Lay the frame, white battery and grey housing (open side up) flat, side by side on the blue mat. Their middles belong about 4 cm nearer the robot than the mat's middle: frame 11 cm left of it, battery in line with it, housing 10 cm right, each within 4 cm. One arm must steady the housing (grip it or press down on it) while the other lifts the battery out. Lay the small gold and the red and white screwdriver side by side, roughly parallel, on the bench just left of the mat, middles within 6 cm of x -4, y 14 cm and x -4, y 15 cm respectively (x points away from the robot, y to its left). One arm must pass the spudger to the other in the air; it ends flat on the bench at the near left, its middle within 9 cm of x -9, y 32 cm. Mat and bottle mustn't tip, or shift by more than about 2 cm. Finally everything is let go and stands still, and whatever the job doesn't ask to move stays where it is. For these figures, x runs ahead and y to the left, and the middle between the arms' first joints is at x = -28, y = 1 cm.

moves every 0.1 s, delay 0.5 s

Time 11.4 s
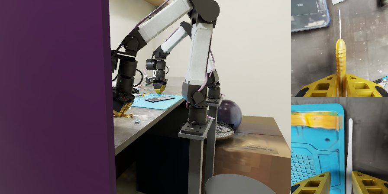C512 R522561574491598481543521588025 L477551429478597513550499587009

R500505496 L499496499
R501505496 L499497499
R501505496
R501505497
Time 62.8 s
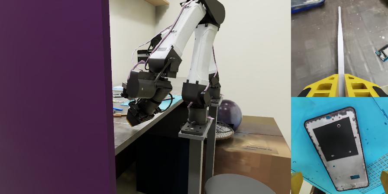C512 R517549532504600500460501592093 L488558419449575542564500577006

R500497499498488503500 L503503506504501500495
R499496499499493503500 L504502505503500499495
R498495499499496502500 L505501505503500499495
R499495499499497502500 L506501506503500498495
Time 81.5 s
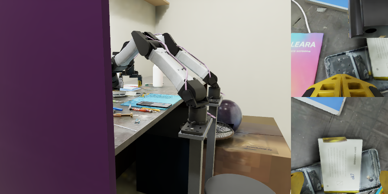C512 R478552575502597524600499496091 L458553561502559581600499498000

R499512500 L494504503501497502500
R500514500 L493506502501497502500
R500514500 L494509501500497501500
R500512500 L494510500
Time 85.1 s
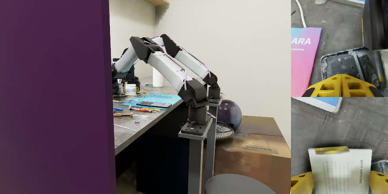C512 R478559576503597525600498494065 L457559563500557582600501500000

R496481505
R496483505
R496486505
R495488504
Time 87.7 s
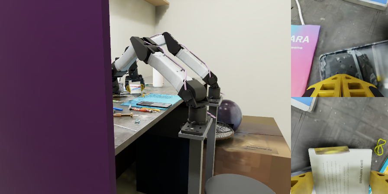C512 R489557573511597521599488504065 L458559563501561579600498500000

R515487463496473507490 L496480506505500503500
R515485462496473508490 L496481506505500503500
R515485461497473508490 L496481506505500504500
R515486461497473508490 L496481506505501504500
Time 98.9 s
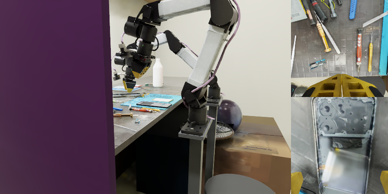C512 R473556566485599496477501597093 L493522462473595513542500591000

R500514501
R500511501
R501510501
R501510500
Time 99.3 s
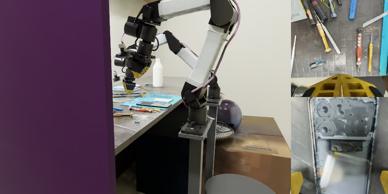C512 R473558566484599496477501597093 L493522462473595513542500591000

R501510500
R501509500
R501507500
R501503501
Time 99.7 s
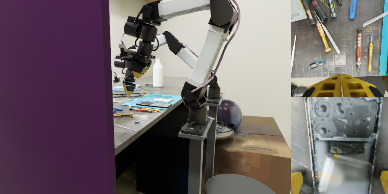C512 R473559566484599496477501597093 L493522462473595513542500591000

hold
hold
hold
R500500501501501500471
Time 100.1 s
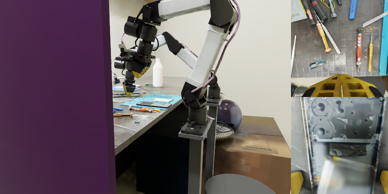C512 R473562566485599495478501598093 L493522462473595513542500591000

R500500501501501500471
R500499500501501500484
R501499500500500500490
R501500500500500500490
R501500500500500500490
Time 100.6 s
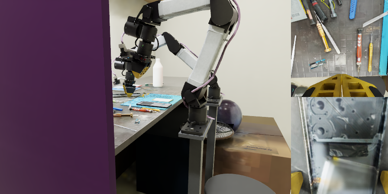C512 R473562566485599496478501598081 L493522462473595513542500591000

R501490499
R501482500
R504468499
R507455498
R504458499
R502463499501500503490
R499467500501500504490
R497469501501500505490
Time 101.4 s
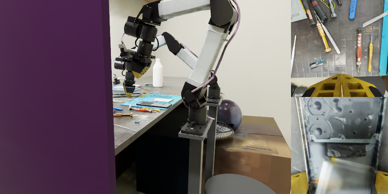C512 R474561566486599496479501598076 L493522462473595513542500591000

R496469501501500506490
R494469501502500506490
R494472501502500506490
R496481501501500504490
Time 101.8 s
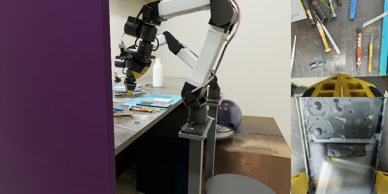C512 R476558565489599495479503598076 L493522462473595513542500591000

R500494500
R501504499
R502507499
R500507500
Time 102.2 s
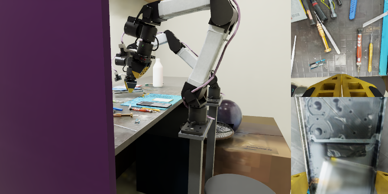C512 R475554565487599496479501598076 L493522462473595513542500591000

R500507500
R500506500
R500506500
R500506500
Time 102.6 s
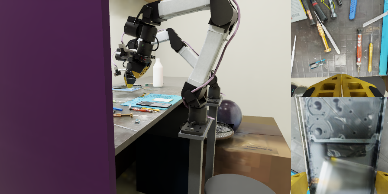C512 R475549566484599497479500598076 L493522462473595513542500591000

R500506500
R500506500
R510506497499503499490
R520504494499506499490
R534501490499511499490
R536485490501514503490
R528473493503514507490
R525472495504515509490
R529479494504516507490
R536487492503518505490
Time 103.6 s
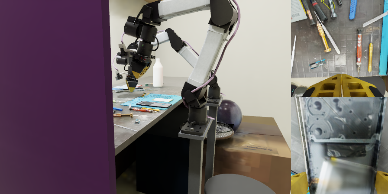C512 R480555564490599495482503598076 L493522462473595513542500591000

R524488495503513504490
R523487494503513505490
R525487493503514506490
R537489489503516504490
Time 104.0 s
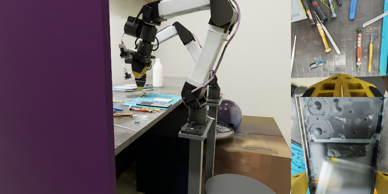C512 R493552561490599496496503600076 L493522462473595513542500591000

R526488492503512504490
R524489493503513505490
R528493492503515504490
R535496490503516503490
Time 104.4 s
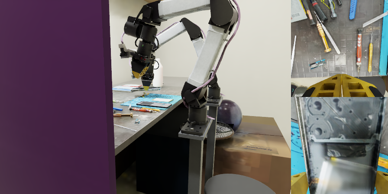C512 R504551559490599499510502599076 L493522462473595513542500591000

R536498490503516503490
R532501492503516504490
R525504494503513503490
R516508496503509504490
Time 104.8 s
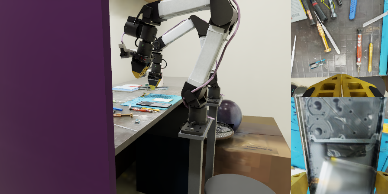C512 R516550555489599501526502597076 L493522462473595513542500591000

R508510498503505504490
R506511499503503504490
R503508500503501504490
R500503501503500505490
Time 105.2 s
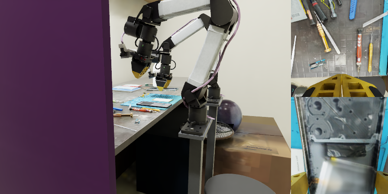C512 R527551552490600503538501592076 L493522462473595513542500591000

R499502501503500505490
R498502502503500505490
R498504501503500504490
R499505501503500503490
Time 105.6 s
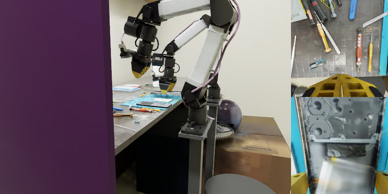C512 R532556550492600504544500590076 L493522462473595513542500591000

R499506501503500503490
R500505501502500502490
R500503501
R500502501
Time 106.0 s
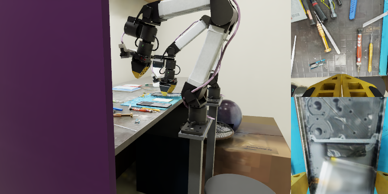C512 R532558550490599504544501590076 L493522462473595513542500591000

R501502501
R502502500
R502502500
R502502500
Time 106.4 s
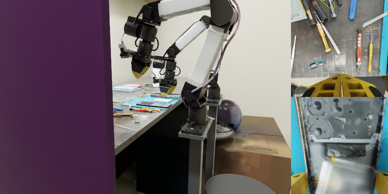C512 R531559550488599505544501590076 L493522462473595513542500591000

hold
hold
hold
hold
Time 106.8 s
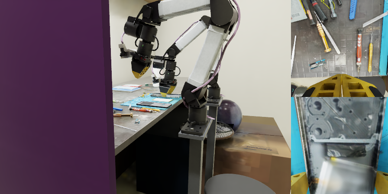C512 R531559550488599505544501590076 L493522462473595513542500591000

hold
hold
R500498500500500501519
R499498500500500501519
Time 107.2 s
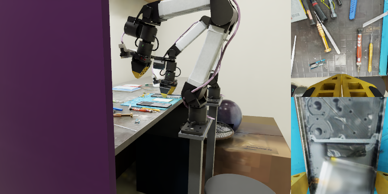C512 R532560551488599506544500590076 L493522462473595513542500591000

R499499500500500501514
hold
hold
hold
R500491500
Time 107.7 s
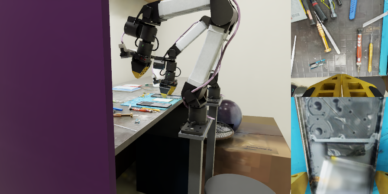C512 R532560551488599506544500590087 L493522462473595513542500591000

R500483500
R499466497501500501500
R497453495
R496443489502499503500
R499440485502500503500
R503446482502501502500
R505452482502502501500
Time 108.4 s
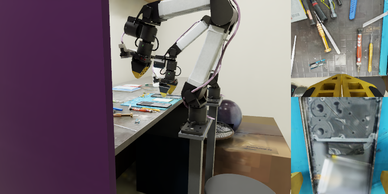C512 R532556550487599506544500590093 L493522462473595513542500591000

R505462486503502500500
R505468488503503500500
R504473492503503500500
R503476494502503501500
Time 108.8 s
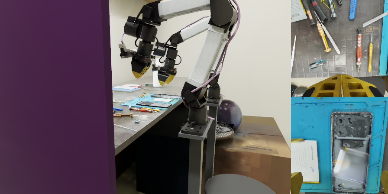C512 R528537546477597508541502591093 L493522462473595513542500591000

R502483499502503501500
R502489501
R501493502
R500493502
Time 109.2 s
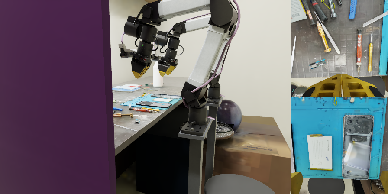C512 R528527540475596510541501591093 L493522462473595513542500591000

R499493502
R498493502
R498494501
R499497501
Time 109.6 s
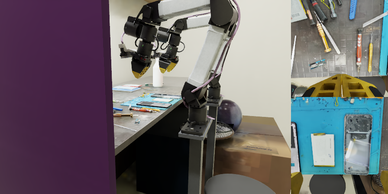C512 R528524539475596512543500590093 L493522462473595513542500591000

hold
hold
hold
hold
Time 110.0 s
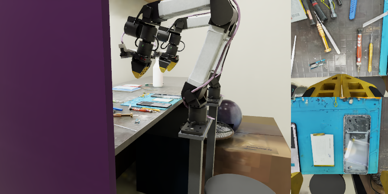C512 R528523540474596513543500590093 L493522462473595513542500591000

L500500500500500500540
L500500500500500500540
L500500500500500500540
L500500500500500500540
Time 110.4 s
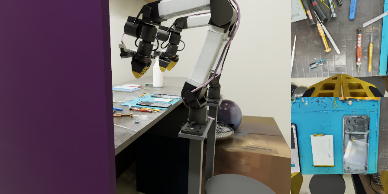C512 R528523540475596513543499590093 L493522462473595513542500591000

L500500500500500500540
L500500500500500500528
L500500500500500500512
hold
hold
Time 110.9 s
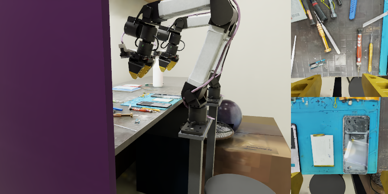C512 R528523540474596513543499590093 L493522462473595513542500591057

hold
hold
hold
hold
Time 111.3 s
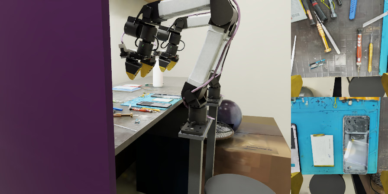C512 R528523540474596513543499590093 L493522462473595513542500591094

hold
hold
hold
hold
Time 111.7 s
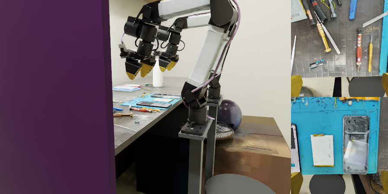C512 R528523540474596513543499590093 L493522462473595513542500591094

hold
hold
hold
hold
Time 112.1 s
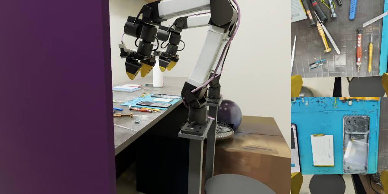C512 R528523540474596513543499590093 L493522462473595513542500591094

hold
hold
hold
hold
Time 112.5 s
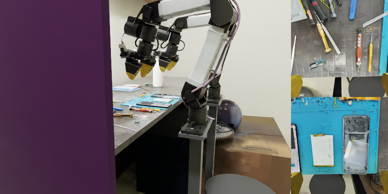C512 R528523540474596513543499590093 L493522462473595513542500591094

done
